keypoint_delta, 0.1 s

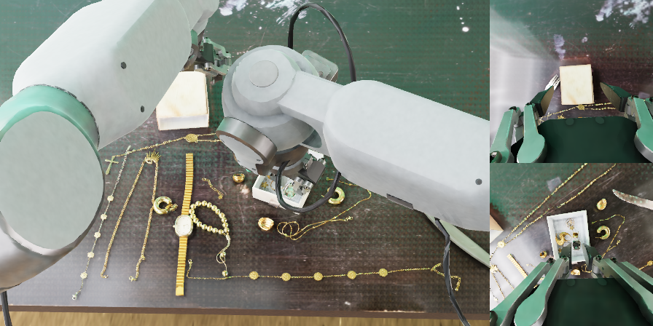R 60 868 512, 12 97 21, 85 1 -53, 23. L -88 834 653, -3 94 34, 100 0 9, 85. Camera 885, 0 85 53, 100 0 0

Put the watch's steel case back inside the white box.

R498479500503500498495500503 L500500500505501499496500498
